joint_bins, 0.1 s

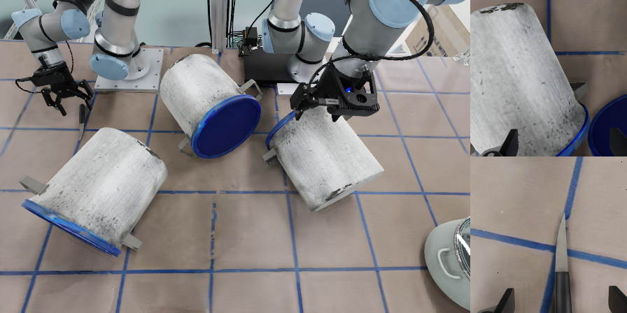R joints 4 -117 160 -123 -63 -102, 259 -505 36, 43 18 -88, 24 -97 -8, 88. L joints -89 -91 -92 -89 87 1, 489 232 317, -6 -5 -100, 0 -100 5, 88. Camera 867 4 795, -49 6 -87, 2 100 6

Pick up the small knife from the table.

128 128 128 128 128 128 255 128 128 128 128 128 128 255
